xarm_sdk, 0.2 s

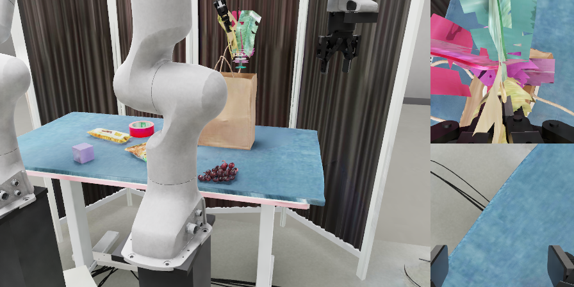R 418 -592 327, 0 1 -100, -65 76 1, 70. L 553 -237 432, 18 -33 -93, -95 -30 -7, 2. Camera -652 -537 504, 89 26 -37, 28 -96 0
right.set_servo_cartesian([417.6, -592.1, 327.4, 179.5, 0.1, -139.3])
right.set_gripper_position(698)
left.set_servo_cartesian([553.1, -236.8, 432.0, -175.5, -21.3, -73.9])
left.set_gripper_position(18)

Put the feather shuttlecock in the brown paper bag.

right.set_servo_cartesian([417.7, -592.2, 327.6, 179.5, 0.1, -139.4])
right.set_gripper_position(702)
left.set_servo_cartesian([561.0, -235.5, 432.3, -175.9, -20.7, -76.3])
left.set_gripper_position(0)
